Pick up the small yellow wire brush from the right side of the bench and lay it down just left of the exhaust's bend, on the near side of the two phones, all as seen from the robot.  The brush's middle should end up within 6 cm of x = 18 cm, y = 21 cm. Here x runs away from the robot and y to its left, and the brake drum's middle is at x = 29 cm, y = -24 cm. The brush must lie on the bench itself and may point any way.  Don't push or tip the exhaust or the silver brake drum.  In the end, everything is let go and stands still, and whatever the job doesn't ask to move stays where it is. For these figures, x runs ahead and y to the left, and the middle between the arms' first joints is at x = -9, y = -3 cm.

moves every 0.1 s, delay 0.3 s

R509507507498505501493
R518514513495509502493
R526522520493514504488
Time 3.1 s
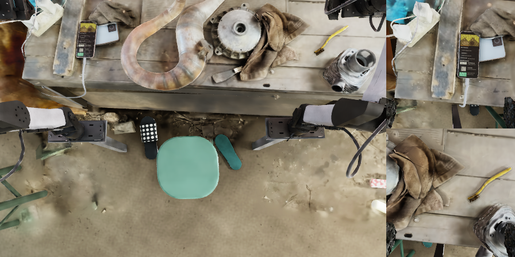C579 R603653361500586552600500501094 L379648358499587550600502498094

R531525525493517505491
R527519523495516504495
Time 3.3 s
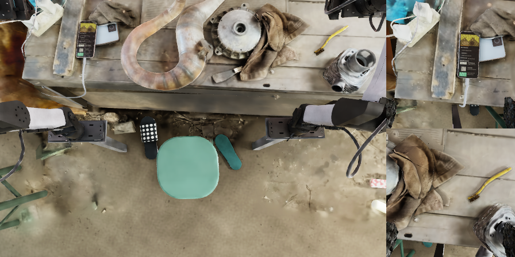C579 R605654362500587550600500500088 L379648358499587550600502498094

R526519523496516504491
R527519523496517503492
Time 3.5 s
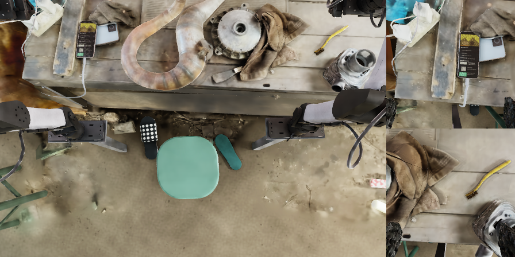C579 R610660365501590544600503491080 L379648358499587550600502498094

R526515522497516503500
R527516523497517502491
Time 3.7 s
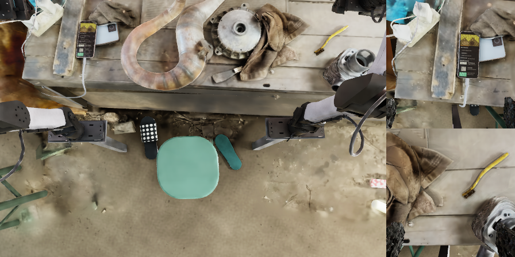C579 R613664368502592540599505484076 L379648358499587550600502498094

R529517524497518502491
R527515521497517502500
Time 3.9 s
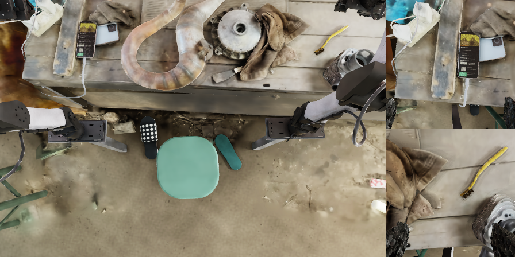C579 R617669370502593536597507476072 L379648358499587550600502498094

R528519522496517502492
R528521521495518502492
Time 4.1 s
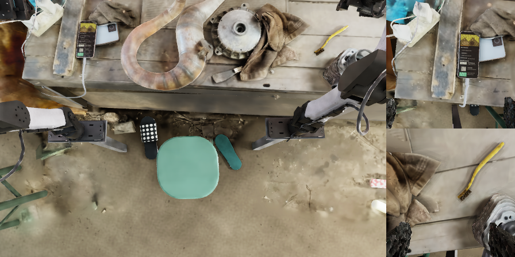C579 R620672373503594533595507469064 L379648358499587550600502498094

R525518520496517502500
R526522519495518502491
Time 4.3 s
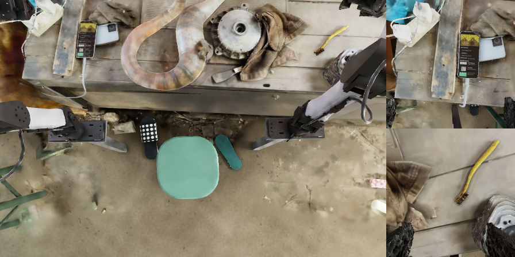C579 R624676375504596529592508462061 L379648358499587550600502498094

R526524518495519502491
R524522516495517501495
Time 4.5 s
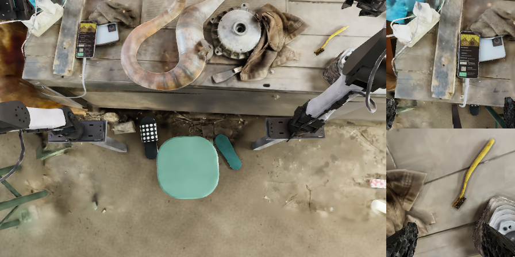C579 R627680378504597525589508454057 L379648358499587550600502498094

R524526515494518502500
R524528516493518502500
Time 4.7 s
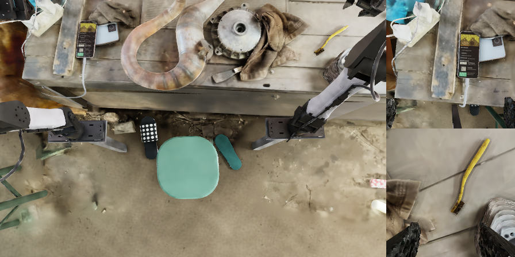C579 R630684381504598522585508447049 L379648358499587550600502498094

R523526514494517502500
R522530511493518502500
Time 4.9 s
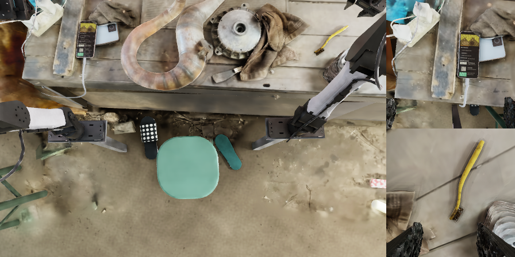C579 R633689383504598518580508441048 L379648358499587550600502498094

R519530508492518503500
R518528509493517502500
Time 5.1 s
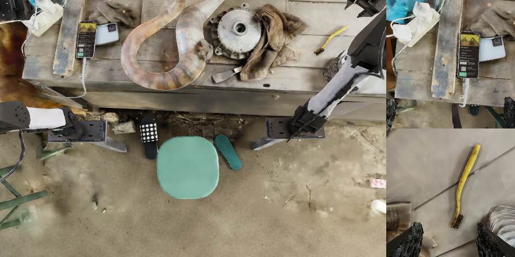C579 R637694386503599515575507435048 L379648358499587550600502498094

R513519505494513501500
R510516501494511501500
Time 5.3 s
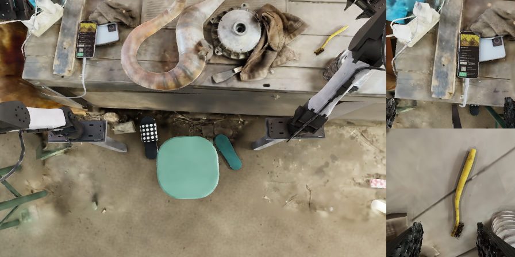C579 R639699387503599511570506429048 L379648358499587550600502498094

R509513500495510501500
R509515499494510501500
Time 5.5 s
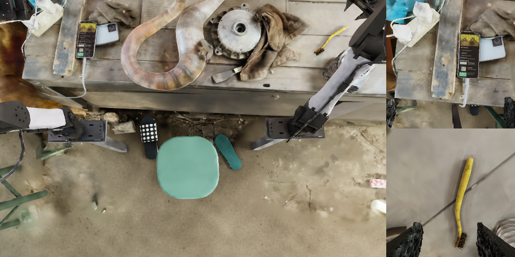C579 R641704389502600509565506424048 L379648358499587550600502498094

R508517496493509502500
R507515495493508502500
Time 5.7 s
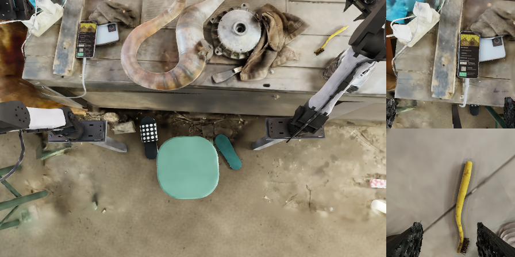C579 R642705391502600509562506422048 L379648358499587550600502498094

R506512494494507502500
R505510494494507502500
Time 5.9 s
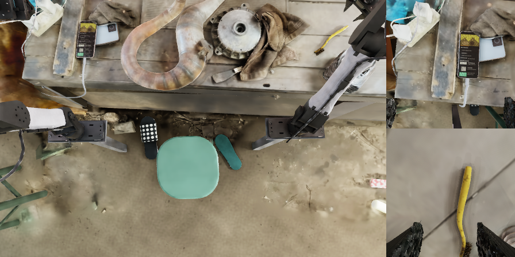C579 R643707391502600507559505420048 L379648358499587550600502498094

R504510494494506502500
R504511494494506502500
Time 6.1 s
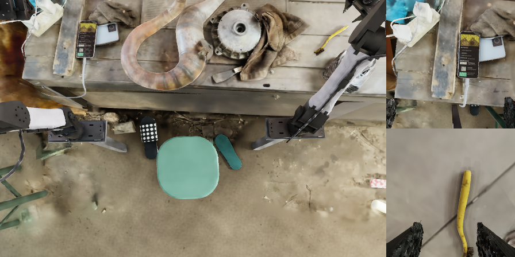C579 R644709392501600506557504418048 L379648358499587550600502498094

R502510492494505502500
R501507491494504502500
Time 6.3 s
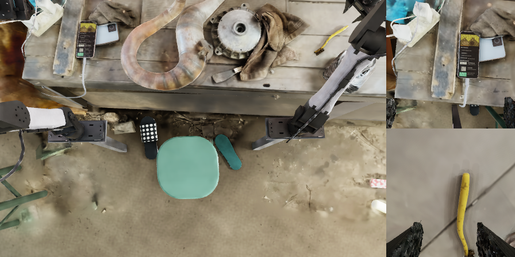C579 R644710392501600506555504417048 L379648358499587550600502498094

R501504492495503502500
R501504492495503501500
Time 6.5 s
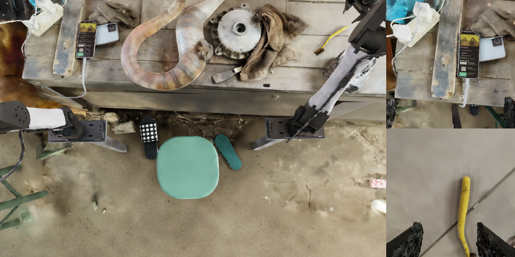C579 R645711392501600505554504416048 L379648358499587550600502498094

R501504492495503501500
R501504491495503502500
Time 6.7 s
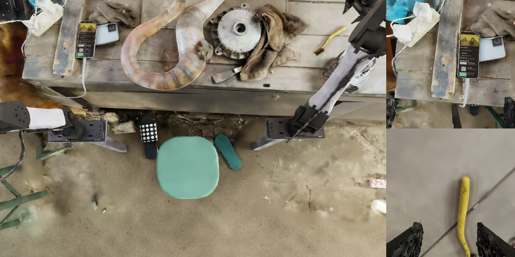C579 R645711392501600505554504416048 L379648358499587550600502498094

R501503491495502502500
R500502492495501501500
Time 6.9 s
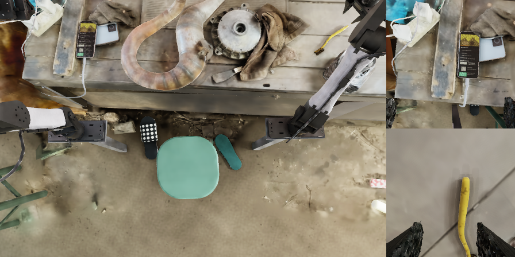C579 R645712392501600505553504415048 L379648358499587550600502498094

R499501494497500500500
R498500497
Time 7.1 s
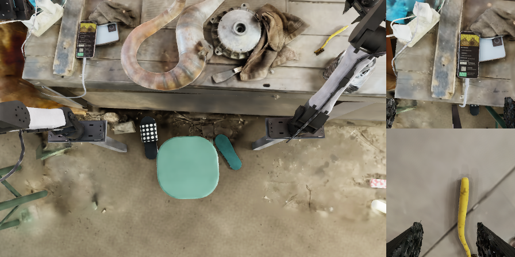C579 R645712391500600503552503415048 L379648358499587550600502498094

R498500498
R498500499
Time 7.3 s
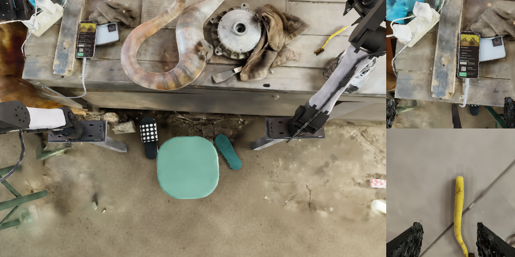C579 R645712390500600501551501414048 L379648358499587550600502498094

R498500499
hold
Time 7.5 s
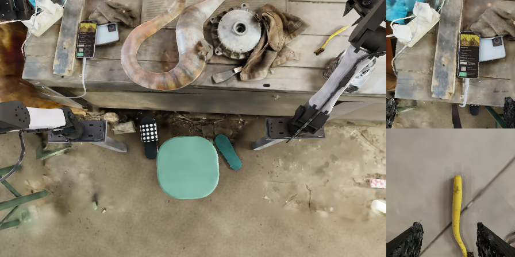C579 R645712390500600501551501414048 L379648358499587550600502498094

R502510498499500501489
R504519497499501501488
R505520498500500501494
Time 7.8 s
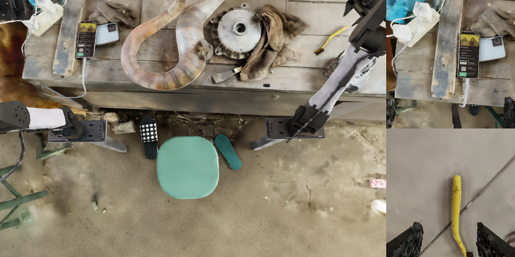C579 R645712390500600501551501414048 L379648358499587550600502498094

R507522502
R509520507503500499500
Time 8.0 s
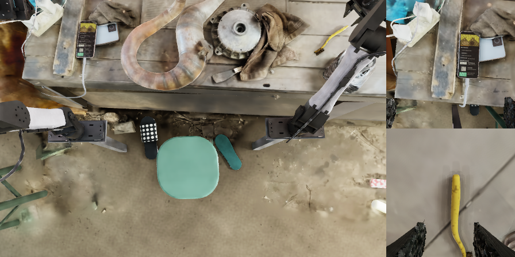C579 R645714389499600499551499414038 L379648358499587550600502498094

R509520508503500499500
R508520508503500499500
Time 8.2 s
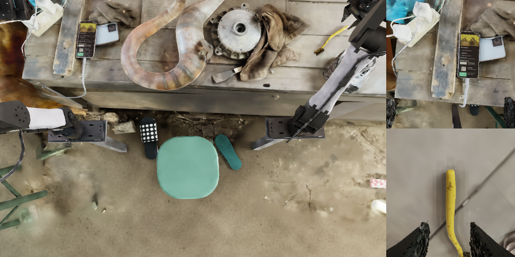C579 R644717387498600496551498414037 L379648358499587550600502498094

R507520507
R507517507
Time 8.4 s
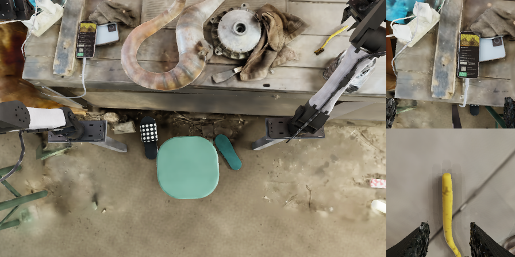C579 R645718387498600497551498414037 L379648358499587550600502498094

R507515507503499499500
R507515507503499499500
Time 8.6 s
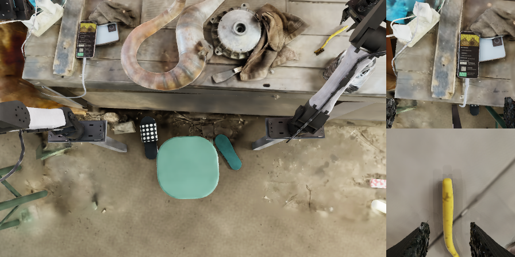C579 R645720387498600496551498414037 L379648358499587550600502498094

R506517506
R506515506
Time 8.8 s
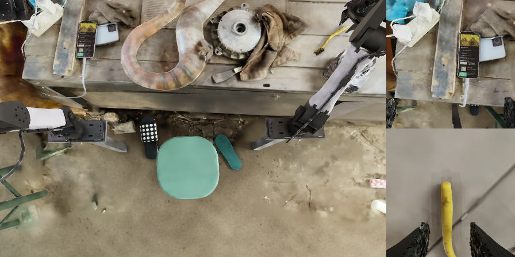C579 R645721387498600497551498414037 L379648358499587550600502498094

R506513506
R506510507
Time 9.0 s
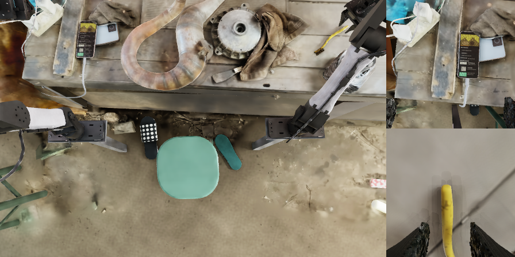C579 R645722387498600497550498414037 L379648358499587550600502498094

R506509506
R505508505
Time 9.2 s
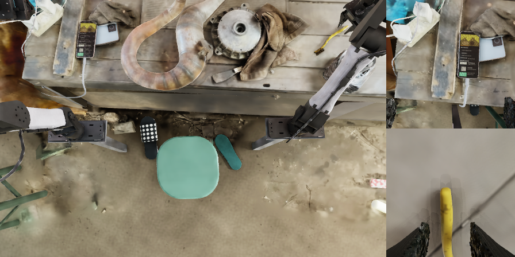C579 R645723387498600497550498414037 L379648358499587550600502498094

R503505503
R501502502
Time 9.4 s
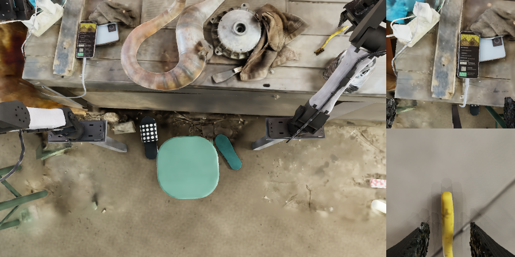C579 R646725388498600498550499414037 L379648358499587550600502498094

hold
hold
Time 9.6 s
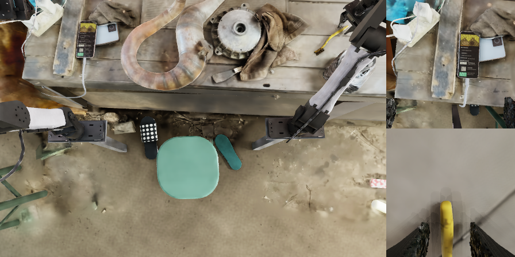C579 R647726388499600498550499414037 L379648358499587550600502498094

hold
hold
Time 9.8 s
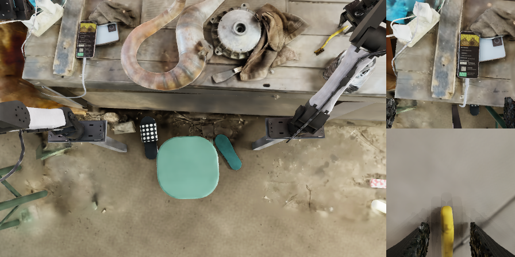C579 R647726389499600499551499414037 L379648358499587550600502498094

hold
hold
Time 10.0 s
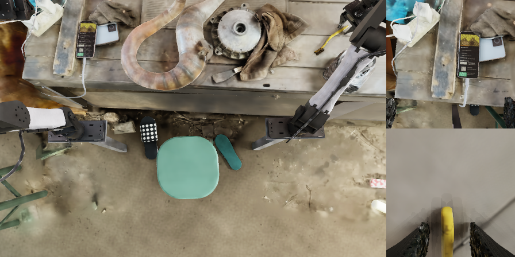C579 R647726389499600499551499414037 L379648358499587550600502498094

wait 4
R499499500500501500463
R499499500500501500463
R499499500500501500486
R499498500500500500492
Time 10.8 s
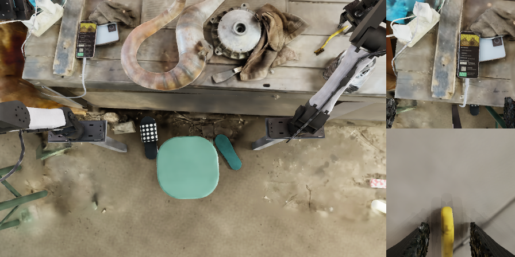C579 R647726389499600499551499414015 L379648358499587550600502498094

R500498500500500500492
R500498500500500500492
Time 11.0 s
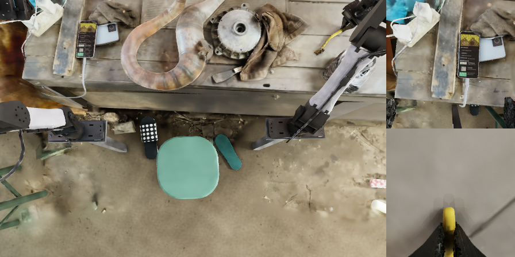C579 R647726389499600499551499414010 L379648358499587550600502498094

R494485499 L510501500500502500494
R488471498501501501492 L519503500501504501494
R486464497 L522503500501504501500
R478454496502502501492 L527502499503505502494
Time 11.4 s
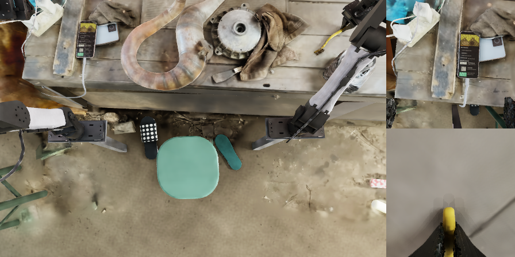C579 R647726389499600499551499414010 L379648358499587550600502497092

R470446498504503501492 L529497499506504502494
R463442498505503502492 L533497499507505502500
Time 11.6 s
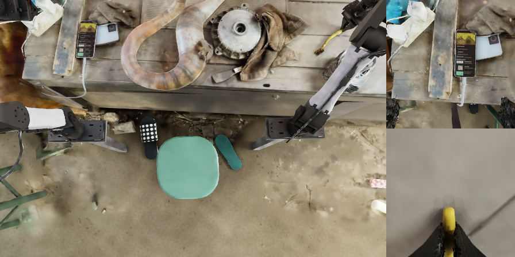C579 R646726387498600497550498414010 L384651358503588547600501492089

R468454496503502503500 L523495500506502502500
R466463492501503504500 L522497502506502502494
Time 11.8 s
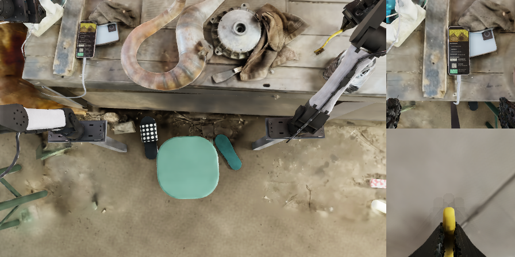C579 R644720388499600498550499413005 L389652358504588547599502488083

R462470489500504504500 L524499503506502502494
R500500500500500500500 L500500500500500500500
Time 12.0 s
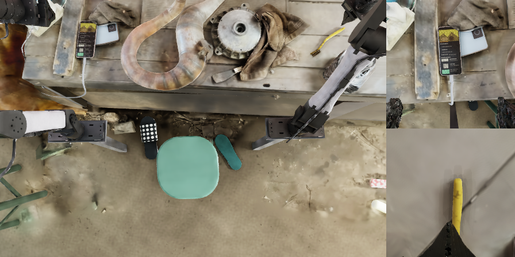C579 R639712389499600502550502413000 L395652357506587548598503482083

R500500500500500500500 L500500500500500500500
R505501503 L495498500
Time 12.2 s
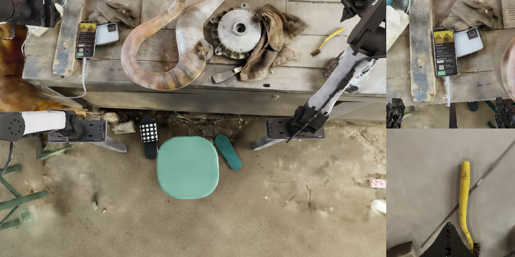C579 R635711387497600501548502413000 L399653357506587548598504480078

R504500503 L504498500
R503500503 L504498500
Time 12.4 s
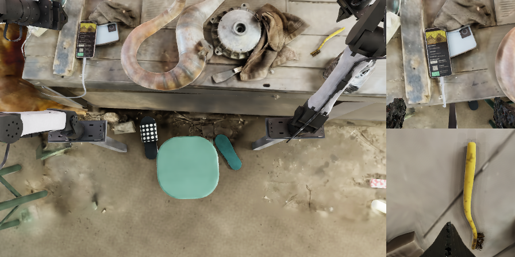C579 R634710387497600500549502413000 L397653357505587548598504482078

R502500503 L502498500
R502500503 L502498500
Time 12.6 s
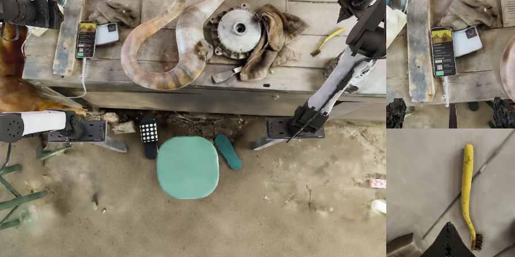C579 R634710387497600500549502413000 L398653357505587548598504481078

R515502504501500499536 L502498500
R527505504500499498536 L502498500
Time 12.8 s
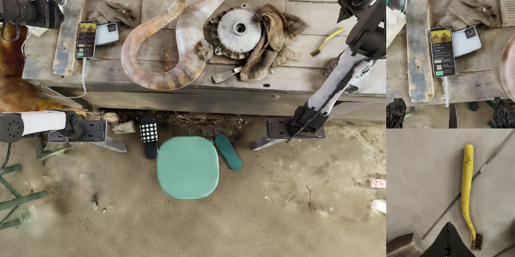C579 R634710387497600500549502413000 L398653357505587548598504481078

R532514504500499498522 L502498500
R528520501 L501498500
R517517499498498498500 L500498500
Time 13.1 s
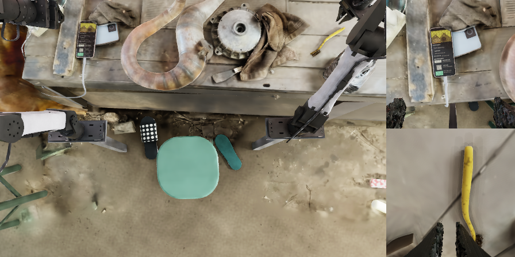C579 R637711388497600501548502413035 L398653357506587548598504481078

R511516503500497497500 L500498500
R508516504501497497500
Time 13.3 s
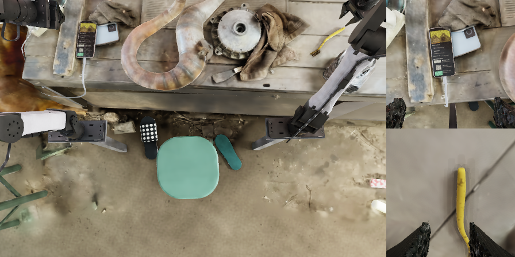C579 R641714387497600500547502412036 L398653357506587548598504480078

R506518503501498497500 L500498500
R505521501499498498500
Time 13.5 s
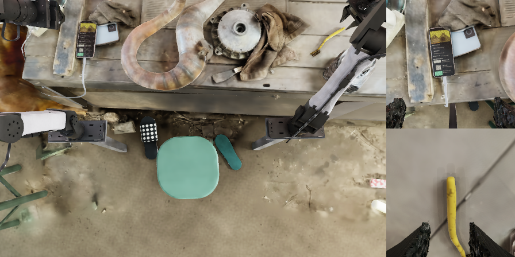C579 R643716387496600499548501412036 L398653357506587548598504480078

R505517501
R505515501499498497500
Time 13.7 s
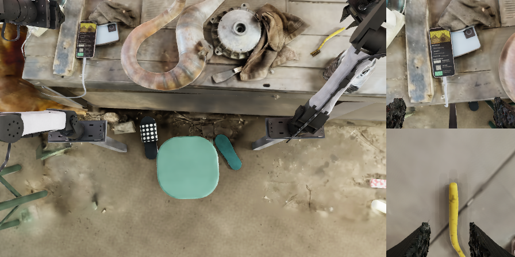C579 R643718388497600501548502413036 L398653357506587548598504480078

R504514500
R504515499
